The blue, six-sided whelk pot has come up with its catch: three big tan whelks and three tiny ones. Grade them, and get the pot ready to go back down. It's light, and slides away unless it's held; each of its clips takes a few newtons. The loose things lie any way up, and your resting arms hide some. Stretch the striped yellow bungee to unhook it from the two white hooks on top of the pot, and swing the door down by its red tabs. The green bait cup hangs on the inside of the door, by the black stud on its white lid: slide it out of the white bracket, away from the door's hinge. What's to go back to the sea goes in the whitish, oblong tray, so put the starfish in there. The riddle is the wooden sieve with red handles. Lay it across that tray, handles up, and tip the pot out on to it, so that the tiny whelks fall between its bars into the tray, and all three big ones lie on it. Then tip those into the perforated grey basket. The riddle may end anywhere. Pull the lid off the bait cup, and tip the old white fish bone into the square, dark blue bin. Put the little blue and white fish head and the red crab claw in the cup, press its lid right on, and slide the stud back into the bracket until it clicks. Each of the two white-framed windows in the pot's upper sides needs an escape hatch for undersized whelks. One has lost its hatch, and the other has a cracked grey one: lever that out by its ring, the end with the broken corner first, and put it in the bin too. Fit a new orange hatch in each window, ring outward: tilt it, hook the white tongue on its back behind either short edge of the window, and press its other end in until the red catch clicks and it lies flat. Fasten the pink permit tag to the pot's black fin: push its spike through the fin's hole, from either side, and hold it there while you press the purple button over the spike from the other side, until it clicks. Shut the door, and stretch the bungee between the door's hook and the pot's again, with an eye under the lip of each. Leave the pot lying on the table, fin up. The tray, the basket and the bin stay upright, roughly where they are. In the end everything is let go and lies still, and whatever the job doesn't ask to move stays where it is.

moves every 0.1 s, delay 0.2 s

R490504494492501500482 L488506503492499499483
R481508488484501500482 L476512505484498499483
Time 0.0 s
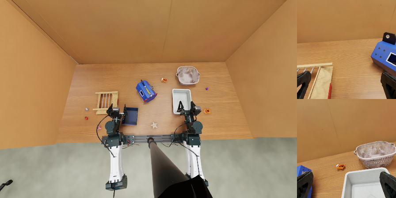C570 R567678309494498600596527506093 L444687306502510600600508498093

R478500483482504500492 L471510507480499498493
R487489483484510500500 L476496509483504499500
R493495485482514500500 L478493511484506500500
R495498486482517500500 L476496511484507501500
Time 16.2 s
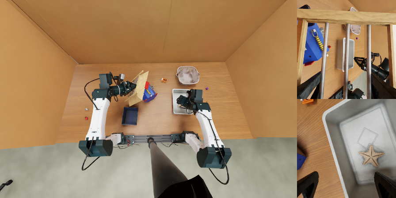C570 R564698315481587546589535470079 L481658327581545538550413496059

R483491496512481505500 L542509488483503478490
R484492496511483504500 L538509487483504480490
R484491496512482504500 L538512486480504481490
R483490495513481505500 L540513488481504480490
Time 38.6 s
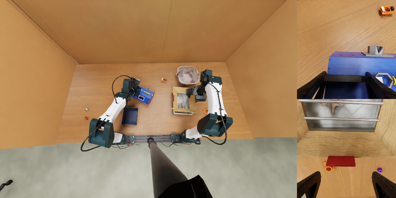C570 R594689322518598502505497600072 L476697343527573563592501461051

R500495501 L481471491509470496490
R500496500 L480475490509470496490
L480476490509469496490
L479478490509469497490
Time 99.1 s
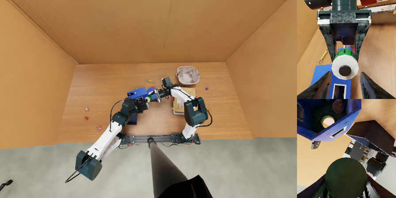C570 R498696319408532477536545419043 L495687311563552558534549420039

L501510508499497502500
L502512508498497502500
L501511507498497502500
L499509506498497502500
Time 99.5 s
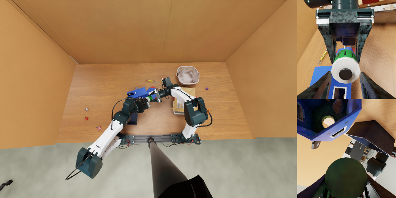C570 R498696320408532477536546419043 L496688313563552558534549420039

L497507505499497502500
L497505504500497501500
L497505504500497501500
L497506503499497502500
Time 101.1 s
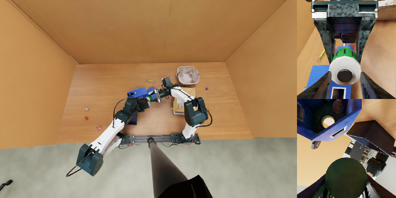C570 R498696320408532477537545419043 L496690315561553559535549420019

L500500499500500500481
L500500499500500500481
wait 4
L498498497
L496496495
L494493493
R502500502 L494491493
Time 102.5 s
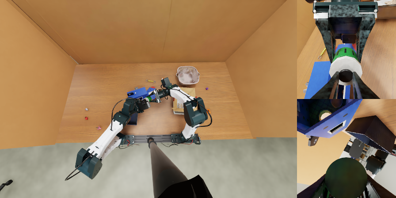C570 R497695318408531475538546419043 L494688311559555559536548420019

R501502501 L497488497503502498490
L499490500503502498490
L500492500503502498490
L500492501502502498490
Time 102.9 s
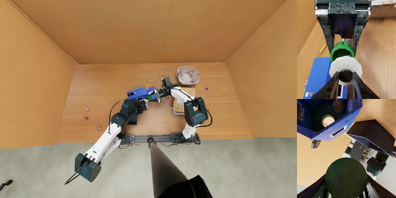C570 R498696319408532477537546419043 L492687309559555559536547420019

L501493501502502498490
L501493501502502499490
L501493500502502499490
L501494501
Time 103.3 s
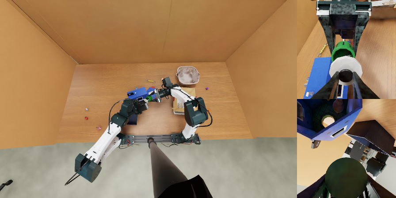C570 R498696319408532477537546419043 L492687309560555558536547419019

L501495501
L501497500
hold
hold
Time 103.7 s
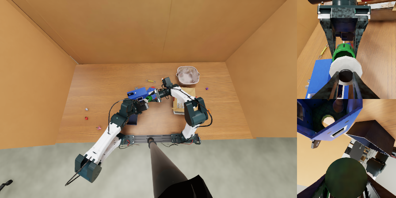C570 R498696319408532477537546419043 L492685309561553558535548419019

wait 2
L485501496495496502490
L470501491489492505490
L473498493491493504490
L473494494492493504490
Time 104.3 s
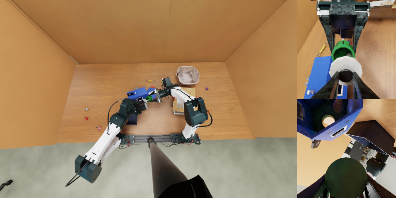C570 R498696319408532477537546419043 L486686307555561556538542417019

L469498491489492505490
L473500493491493504490
R497486497 L474498494492494504490
R494471495501500499490 L470500491489493505490
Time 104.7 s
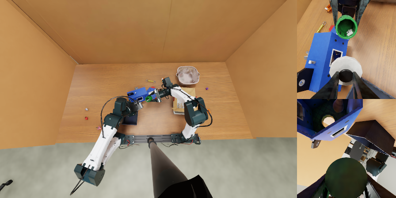C570 R498696319408532477537546419043 L477685304547570554544535417019

R493467495 L474501492490494504490
R487463490504499498490 L472503493490494505490
R483466485502498497490 L468508490486494506490
R485476486501498496490 L474508493488495505490
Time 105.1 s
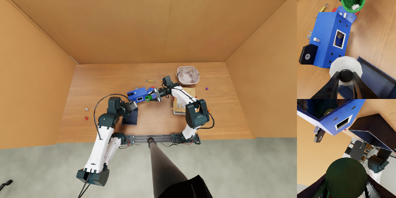C570 R496686318409533477538547420043 L465685300537580548551525418019

R480484482502499495490 L474510494490496505490
R475491477503499494490 L470515491488494506490
R477495477502499494490 L473516491488495505490
R479503473499500493490 L473520492488495506490
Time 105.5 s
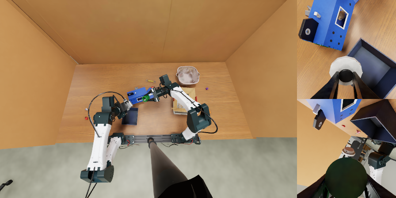C570 R489680314410536475541551424043 L456687297530586541557518420019

R479511474499500491490 L469525491487495507490
R479512474498500491490 L470527490487494507490
R480513475499500492490 L470532488487495507490
R481515477501501492490 L470538485485494507490
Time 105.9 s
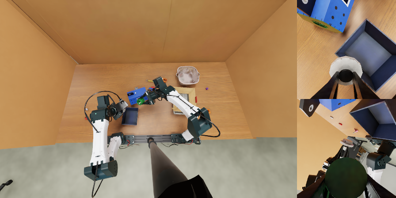C570 R481680306413541473547550427043 L447691296523591533562512423019

R482517476501501492490 L470544482483494506490
R482521477501501492490 L470548481482494506490
R484523479501502492490 L471548481483494506490
R484526479501502492490 L471549479483494506490
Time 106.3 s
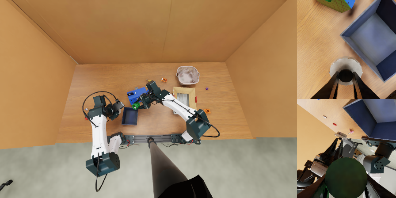C570 R473683299416546472551550430043 L437700294516596525568508427019

R491523485499502493490 L481537480486496505490
R490529485499502493490 L486539480487497504490
R489534485500501493490 L488540483488498503490
R487539481499501492490 L489544480487497502490
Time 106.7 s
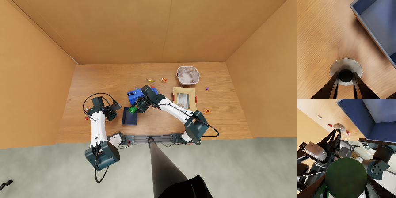C570 R467686294417549473553552433043 L429710293509598517572506431019

R493536486497501492490 L494535480488498501490
R495533489497502492490 L498526482491499501490
R496530491498502493490 L501520484492500500490
R495530489499501493490 L502520484493500500490
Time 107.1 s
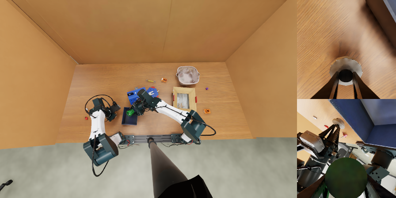C570 R464691291419552472555551434043 L426717291507599513573504432019

R497529489498501493490 L502519484493500499490
R498528490499502494490 L503519484493500499490
R498526491499502494490 L503518485493500499490
R499526491498502494490 L504518485493500499490
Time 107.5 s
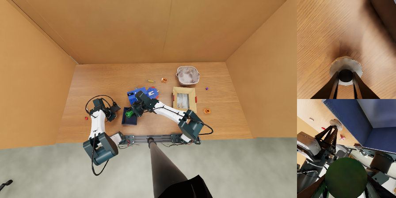C570 R461695289420554473556551435043 L426718291507599513573504432019

R499526492498501494490 L504518485493500499490
R500525492498501494490 L504518484493500499490
R501523492498501494490 L504517484493500499490
R502519494498501495490 L504516484493500499490
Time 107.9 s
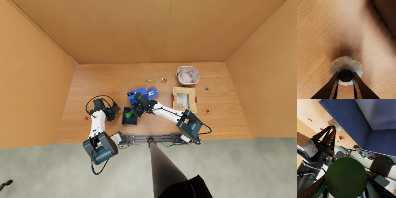C570 R460698287421555473558550435043 L426719291507599512573504432019

R502517495514490501490 L504515485493500499490
R503517496530479507490 L504515485493500499490
R503517496544469512490 L503511488494500500490
R503517495550464514490 L501506493497500500490
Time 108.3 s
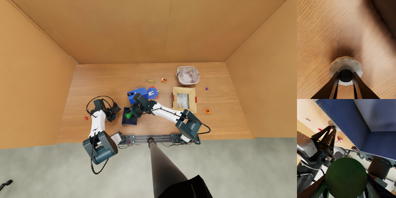C570 R459698287422556473560557444043 L427721289508599509573501432019

R503517495554462515490 L500503497
R503517495555460516490
R503517495556459516490
R503517494557459516490
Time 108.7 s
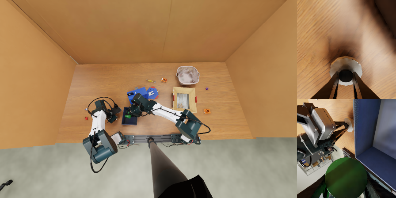C570 R459698287421556473555583511043 L427723287507600506573499432019

R503517494557459516490
R503517494557459516490
R503516494556459516490
R504516494556459517490
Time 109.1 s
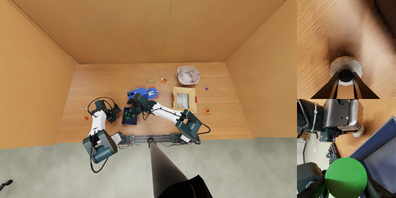C570 R459698287422556473528571565043 L427723287507600506573499432019

R503516494556458517490
R504516494556458516490
R504516494556459516490
R504516494556459516490
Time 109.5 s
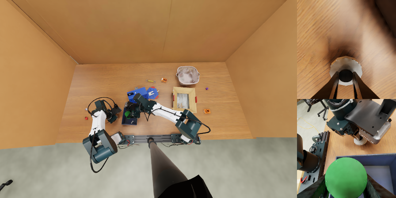C570 R459698287421556474480518596043 L427723287507600506573499432019

R504516494540470511490
R504516494524482505490
R504516494511491501490
R504516494505496499490
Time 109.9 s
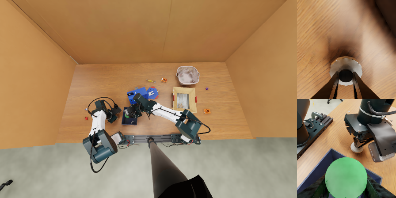C570 R459698288421556474455477586043 L427723287507600506573499432019

R504516494501498498490
R504516494500499497490
R503513494499499497490
R501509496
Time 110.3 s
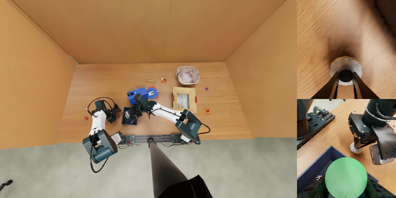C570 R460700287422557474452473584043 L427723287507600506573499432019

R501505498
R501503500
R500501500
hold
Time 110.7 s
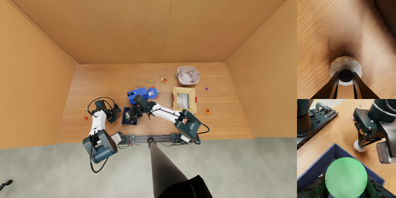C570 R460702286423558473451475584043 L427723287507600506573499432019

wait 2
L500500500500500500523
L500500500500500500523
L500500500500500500518
hold
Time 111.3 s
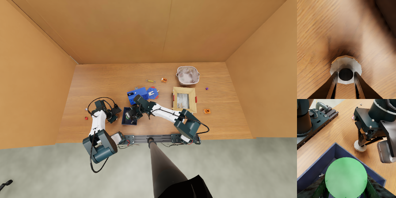C570 R460702286423558473451475584043 L427723287507600506573499432041

hold
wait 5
R500499500484512494490 L500500500500500500529
R500499500468524489490 L500500500500500500529
R500499500456533484490 L500500500500500500513
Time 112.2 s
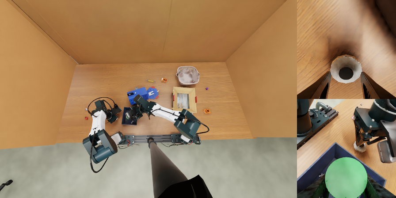C570 R460702286423558473453477585043 L427723287507600506573499432056

R500499500449538482490
R500499500447540481490
R500499500445541481490
R500499500444542480490
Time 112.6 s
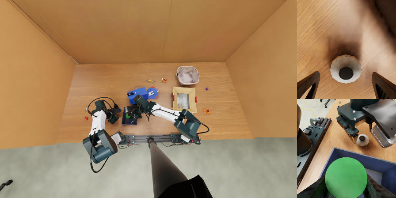C570 R460702286423558473490531595043 L427723287507600506573499432069

R500499500444542480490
R500499500444542480490
R500499500444542480490
R500499500444542480490
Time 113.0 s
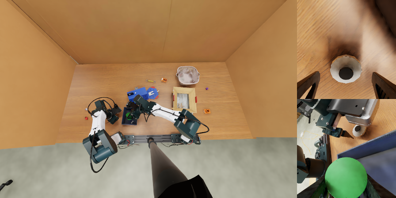C570 R460702286423558473534573560043 L427723287507600506573499432069

R500499500444542480490
R500499500444542480490 L499488499
R500499500444542480490 L499476498
R500499500444542480490 L506465504503500496500
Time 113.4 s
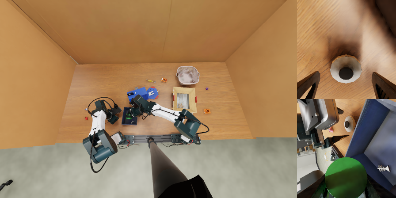C570 R460702286423558473561579496043 L427723286509600504573496432069

R500499500444542480490 L511456517509499494500
R511497509456534485490 L519459522512499490500
R523495518469526490490 L526464522512499487500
R532492524479519494490 L529467521512498485500
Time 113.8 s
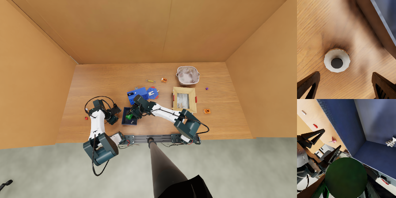C570 R460702286423558473562554443043 L430714286515599505573493432069

R539488529485516497490 L531466521511498484500
R538481528488513500490 L532465521511498484500
R536479525490511501490 L532465520511498484500
R536480524491511501490 L533466519511498483500
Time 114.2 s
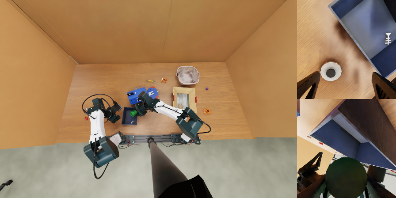C570 R471703295424560476552535422043 L438708289529595511572486432069

R536480524491511501490 L534467519511497483500
R535479525492511502490 L534467518511498483500
R534479526493510502490 L534468517510497482500
R533476527494510503490 L534469517510498482500
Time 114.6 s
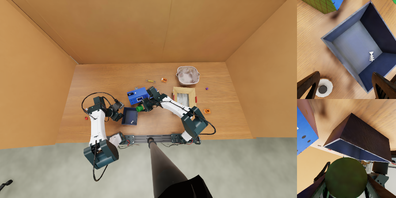C570 R483702303423560478542521412043 L447702293543588518570480432069

R531473530496510503490 L534469516510498482500
R519474523500506505490 L538469518511498479500
R507478514504502505490 L544470517511498476500
R501482505504499505490 L549474513509498473500
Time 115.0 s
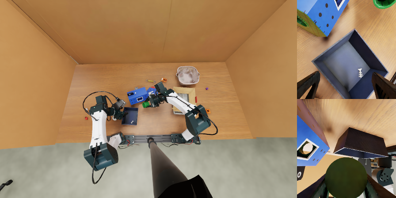C570 R494700311422560482530510405043 L458695299557577529567476430069

R500484504504499504490 L551478508505498471500
R500484504504499504490 L549479505502498471500
R500484505504499504490 L544481502500498473500
R500486504504500503490 L536484498497499477500
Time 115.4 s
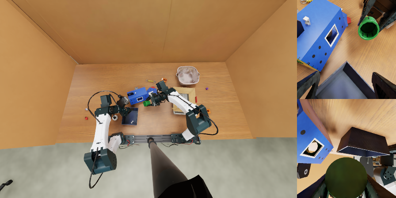C570 R494699311421559481531511405043 L471691306572557540562474426069

R501489503503500502490 L530490496494499483500
R501493502 L525495497493500488500
R501497501 L521498498494500491500
L516499498495500494500
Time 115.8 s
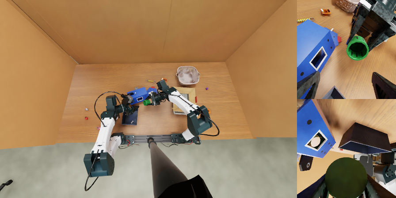C570 R494696312420558483531514406043 L479689307579546541558466426069

L514501498495500495500
L512501500496499497500
L511503501496499497500
L510504501496499498500
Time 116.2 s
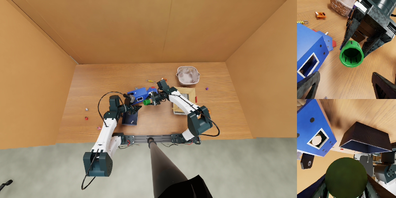C570 R494695312420558483531514406043 L483689308581542540556463426069

L508504501496499499500
L506503500496499499500
L504502500497499500500
L503501499
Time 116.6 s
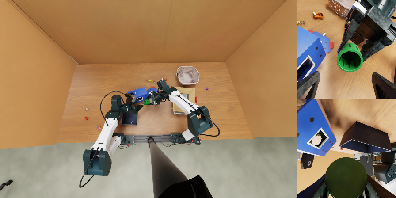C570 R494695312420558483531514406043 L485689308582542539555461426069

L503501499
L503500499
L503500499
hold
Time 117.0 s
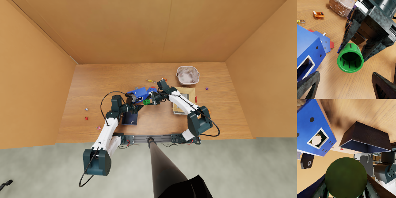C570 R494695312420558483531514406043 L486690308582542539556460427069

hold
hold
hold
hold
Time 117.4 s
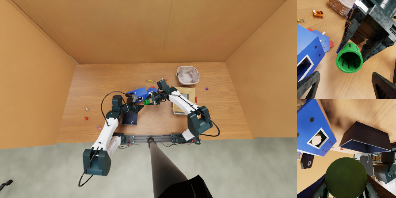C570 R494695312420558483531514406043 L486690308581543539556459428069

L503499500
L506500500
L509501502
L510503503
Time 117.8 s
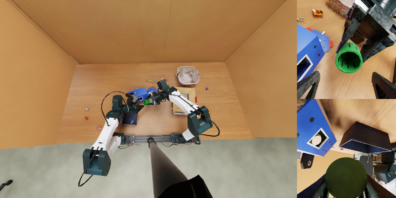C570 R494695312420558483531514406043 L487690308582543539556459427069

L509507503
L508510503
L506510504
L506509504
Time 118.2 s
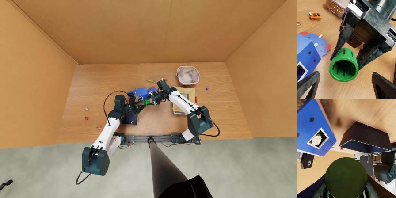C570 R494695312420558483531514406043 L491690309582542539555461426069

L506508504
L506508504
L504508503
L502507502
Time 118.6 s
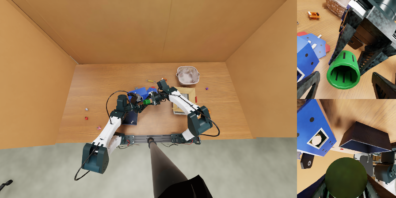C570 R494695312420558483531514406043 L493691310582542539555460426069

L500505501
L499504501
L499504501
L499504500
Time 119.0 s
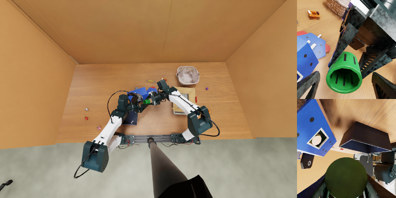C570 R494695312420558483531514406043 L494692311582543539556460427069

L499503500
hold
hold
hold
